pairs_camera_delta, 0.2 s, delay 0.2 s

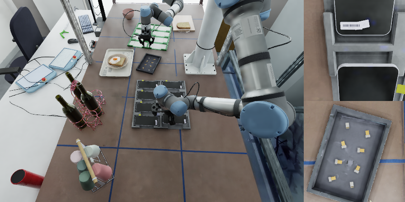R -44 -480 1396, 2 57 82, -100 -4 5, 48. L 146 120 1079, 32 55 77, 4 -82 57, 76. Camera 995, -1 -58 -82

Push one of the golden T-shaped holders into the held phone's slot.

R: position x=+56 y=+31 z=+21 rotation rx=+0.5 ry=+24.6 rz=+35.8 grip=-26 | L: position x=-44 y=-90 z=+11 rotation rx=-0.3 ry=-12.4 rz=-18.6 grip=-40
